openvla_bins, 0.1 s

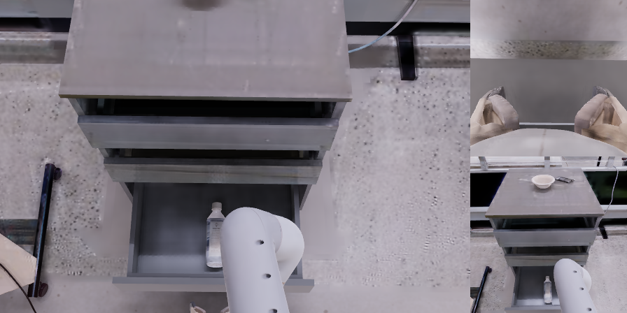R -61 429 1463, 0 -24 97, -100 1 0, 111. Camera 1693, 0 -40 -92

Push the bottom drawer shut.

128 121 133 128 128 128 168
